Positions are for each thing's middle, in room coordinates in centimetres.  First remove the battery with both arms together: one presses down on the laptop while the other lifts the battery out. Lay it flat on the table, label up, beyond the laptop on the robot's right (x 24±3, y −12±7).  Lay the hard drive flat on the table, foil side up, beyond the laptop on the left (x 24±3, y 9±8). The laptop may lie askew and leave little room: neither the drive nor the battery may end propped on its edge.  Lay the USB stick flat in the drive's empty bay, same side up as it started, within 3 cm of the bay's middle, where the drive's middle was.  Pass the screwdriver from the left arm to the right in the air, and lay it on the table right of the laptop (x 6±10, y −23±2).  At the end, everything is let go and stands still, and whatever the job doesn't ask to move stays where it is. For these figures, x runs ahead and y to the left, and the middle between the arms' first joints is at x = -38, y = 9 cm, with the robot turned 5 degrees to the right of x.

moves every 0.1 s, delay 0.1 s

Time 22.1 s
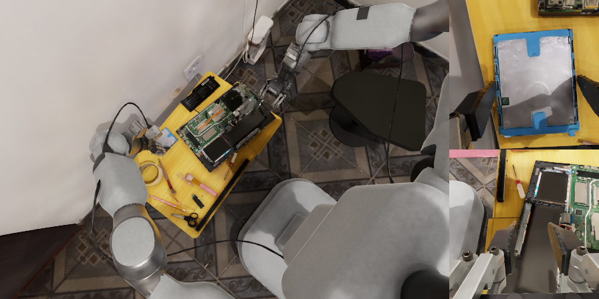C579 R528710317453565440421500561034e629609333 L434745299524594523569500428081e457630214

hold
hold
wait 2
L499495501
L499492501
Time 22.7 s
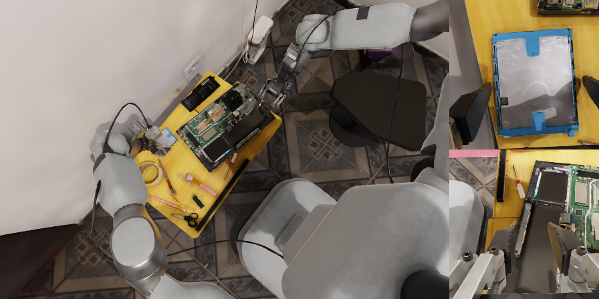C579 R528710317453565440421500561034e629609333 L434745299525594523569500428085e456629213

L501483497500498501500
L503476493500496500500
L512469484500491499500
L520466477501485499500
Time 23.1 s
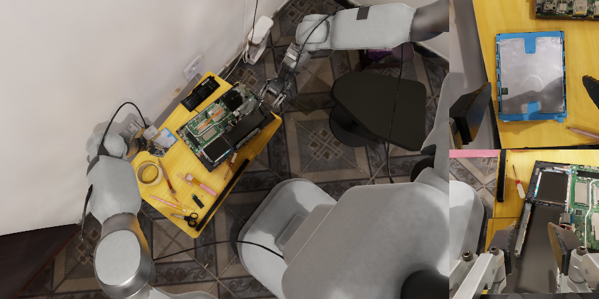C579 R528710317453565440421500561034e629609333 L433738297522595524574500432085e451623205

L530468465501481499487e476480425
L538470460501479499487e484490421
L544479456501478498476
L545487453501477497483
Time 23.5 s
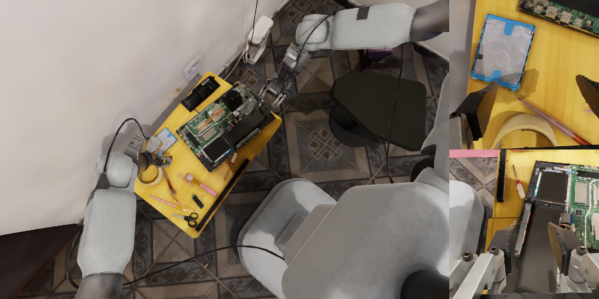C579 R528710317453565440421500561034e629609333 L440726283511595530591502459072e443615178

L545496449500477497475
L543499447500477499483e504482455
L541501444499477499475
L541501443499477498483
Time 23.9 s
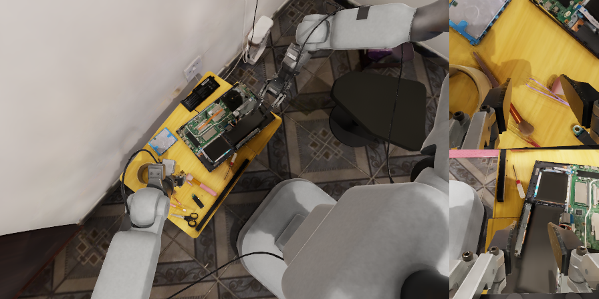C579 R528710317453565440421500561034e629609333 L454724263500594534600502496044e444613155

L540504450500477498488
L538507456500476498500
L532515464499476498500e506511488
L526520470499476498500e503516499
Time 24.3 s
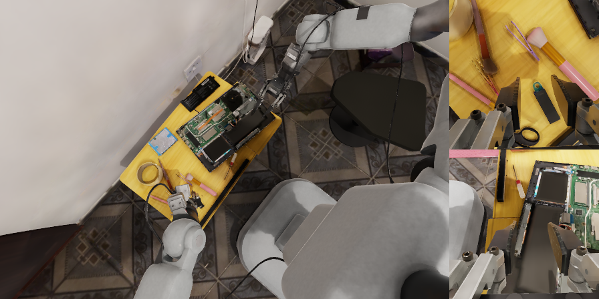C579 R528710317453565440421500561034e629609333 L465726245488594532595501532030e449617141

L520525475499478498500
L518526479499479498500
L514520485499485499500
L512514489499491498500
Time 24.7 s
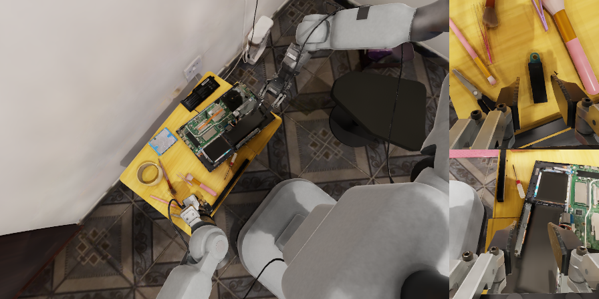C579 R528710317453565440421500561034e629609333 L471734237478594528580501560030e450623142

L506507494499496499500
L503503497
L501502499
L501502499
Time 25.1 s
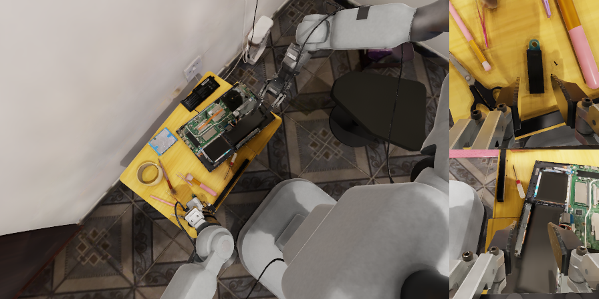C579 R528710317453565440421500561034e629609333 L473736235478594526577501564030e450626144

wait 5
L499503502
L497507504500501499500
L495512505
L494515505500502499500
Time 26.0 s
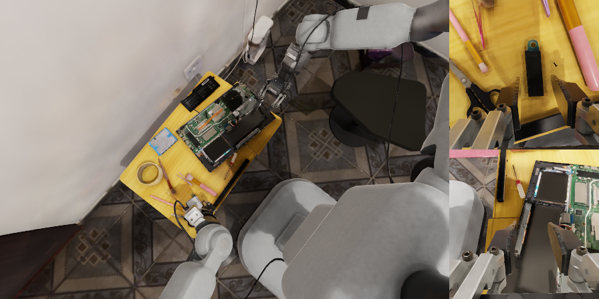C579 R528710317453565440421500561034e629609333 L472738236479594526577500564030e450627145

L496514503
L497511500
L500509499
L501506499
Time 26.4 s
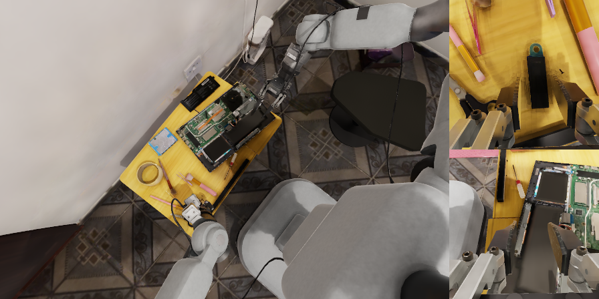C579 R528710317453565440421500561034e629609333 L471743237480594526578499563030e450628146

L500504499500500501471
L501502499500500500471
L501501499499500500481
L501501499499501500484
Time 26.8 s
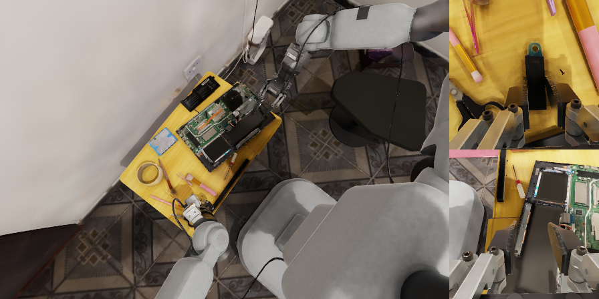C579 R528710317453565440421500561034e629609333 L471744237479594526578499563017e450629147

L500501499500501500484
L500501499500500500484
L500501498
L500501498
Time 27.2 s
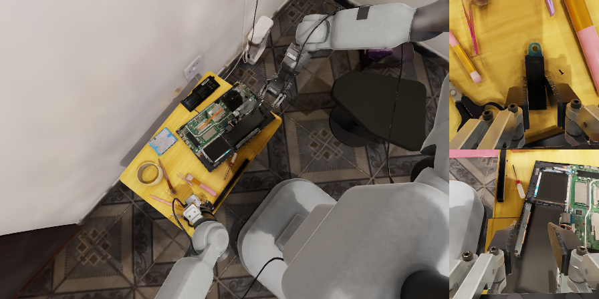C579 R528710317453565440421500561034e629609333 L471744237480594526578499563017e450629147

hold
hold
L501495499
L501489499
L500477503500501500490
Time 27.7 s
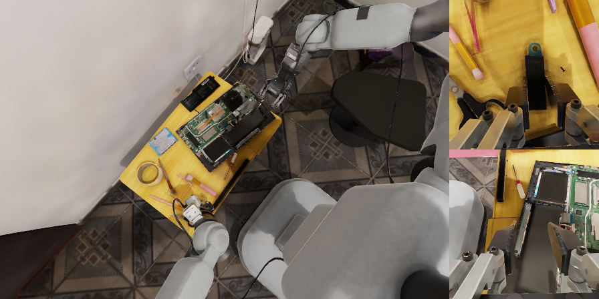C579 R528710317453565440421500561034e629609333 L472743236480595525578500563017e450628146

L499467507501502500490
L503468522502508501490
L507475533502514501490
L513484547502521500490e494504524
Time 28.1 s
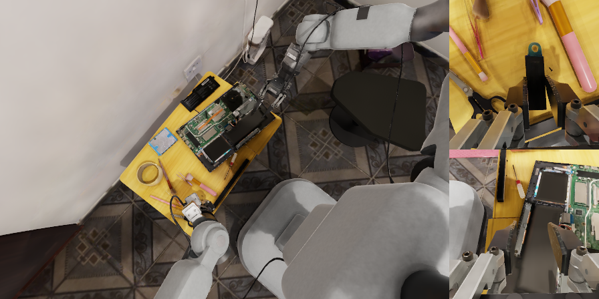C579 R528710317453565440421500561034e629609333 L473734239482595526583501556017e449625147

L514490555502525500490e494506533
L513494559502526501490
L512494558502526501490
L511494558502526501490
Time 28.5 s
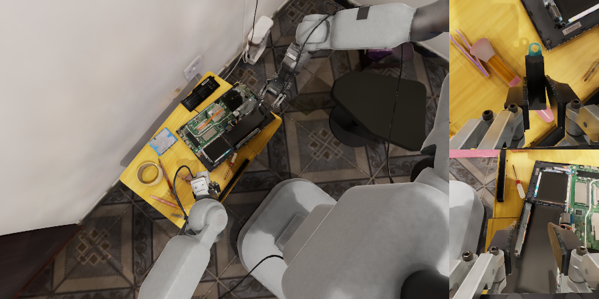C579 R528710317453565440421500561034e629609333 L481732259494595531597499523017e446626161

L511494557502525501490
L511497555501522501490e498482558
L510500552501520502490e501479560
L504507540501513503490
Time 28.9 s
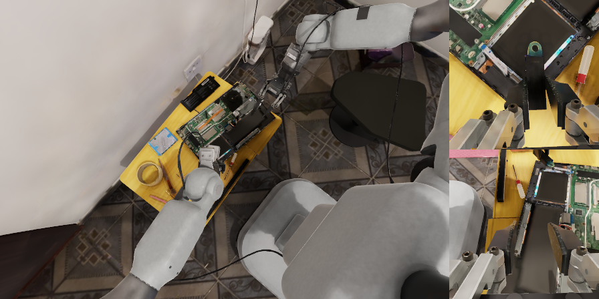C579 R528710317453565440421500561034e629609333 L488731281506594532599498488017e445623180

L501514529500506502490
L501518516e506496526
L501519508e504493521
L497515501
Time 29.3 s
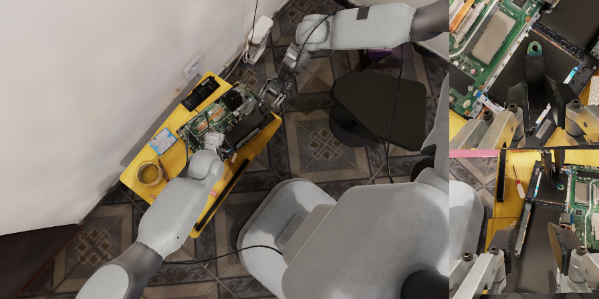C579 R528710317453565440421500561034e629609333 L490737291507594532598500479017e447621195

L498510501
L500505503e502488512
L501503502e502483515
L498499502
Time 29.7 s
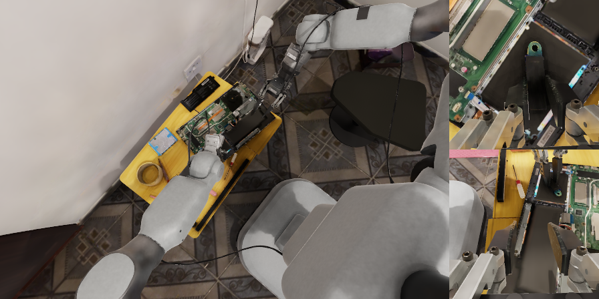C579 R528710317453565440421500561034e629609333 L490742290507595532598500479017e448619199

L498499502
L498499502
L498499502
L498498502
L498498502
L498499502
L499499502
L499499502
L499499502
L499499502501500500514
L499499501501500500513
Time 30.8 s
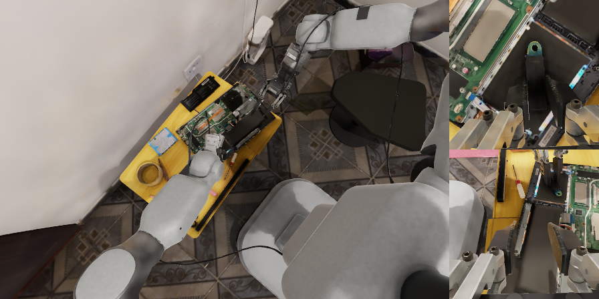C579 R528710317453565440421500561034e629609333 L490742290507595532598500479018e448616201

L499499501501500500511
hold
L501499501
L502499501
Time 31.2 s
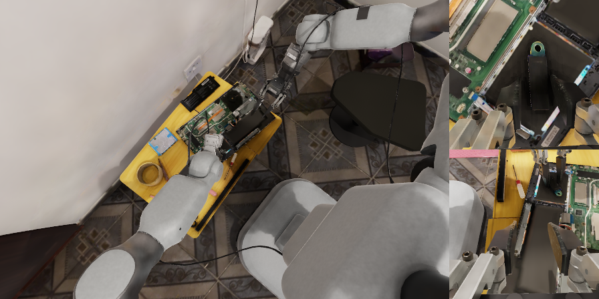C579 R528710317453565440421500561034e629609333 L489742291506594533598501479029e448616201

L502499501
L501495500
L501492500
L501483500e498479503
L503477498502500499500e497472501
L509474489507503499492
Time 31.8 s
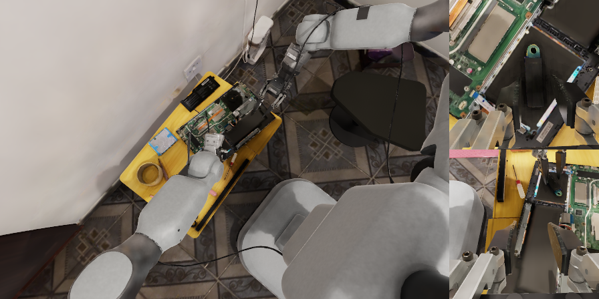C579 R528710317453565440421500561034e629609333 L490737291507594534598500479029e447613199

L516477477510503498492
L525489468513505496493
L530497466515506495500
L526512467513505494500
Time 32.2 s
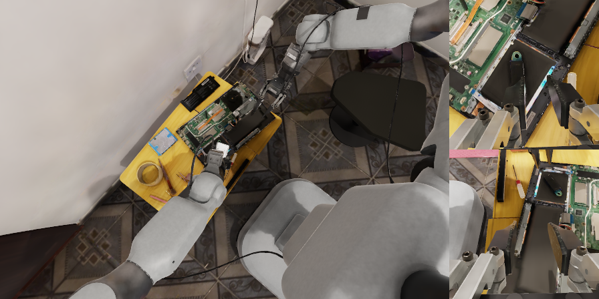C579 R528710317453565440421500561034e629609333 L496729285512586550596502473021e444609188

L520519475513505494500e499528467
L510519484509503495500e501524477
L504518489504501497500
L501508497
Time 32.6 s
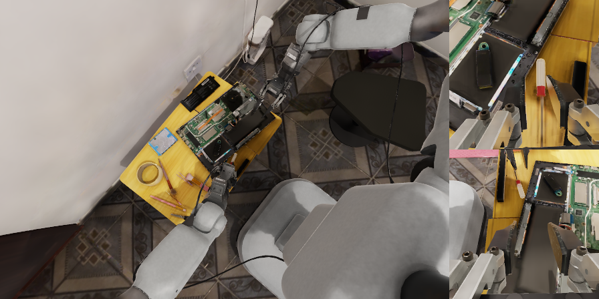C579 R528710317453565440421500561034e629609333 L503734277521575563595501468021e443617177

L500505497
L500502499
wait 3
L502503501500501499500
L504506503500503499500
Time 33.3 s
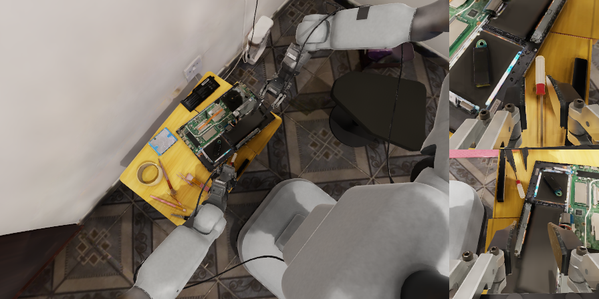C579 R528710317453565440421500561034e629609333 L503735277522574563594500467021e443618177

L506510506499504500500
L508512508499505501500
L506513507499504500500
L503513506
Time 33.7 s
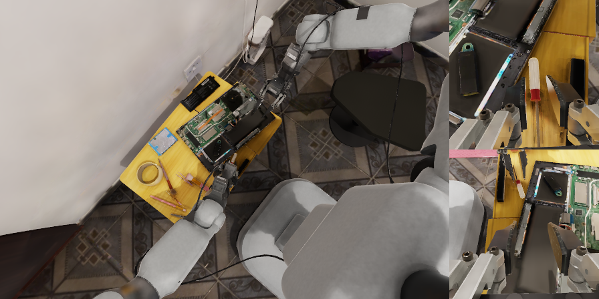C579 R528710317453565440421500561034e629609333 L506739279526575561592500461021e444620181

L500510504
L501508502
L499505502
L500504502e501507497
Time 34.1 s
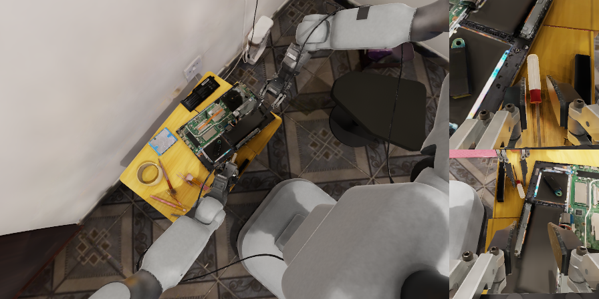C579 R528710317453565440421500561034e629609333 L506743280526575561592499461021e445623183

L500502501501500500480e501505497
L500500501500500500480
L498500501500500501489
L498500500500500501490
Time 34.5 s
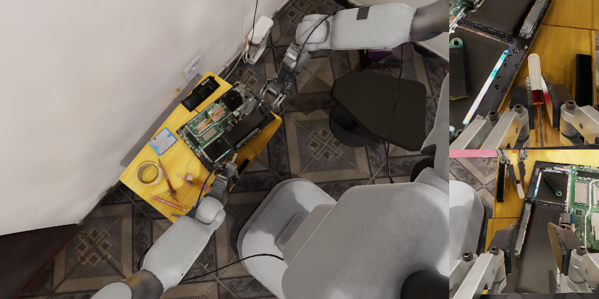C579 R528710317453565440421500561034e629609333 L507744280527575561592500460011e445624183

L499500500500500500490
L500500500500500500490
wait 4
L500495500
L500490500
L501478504
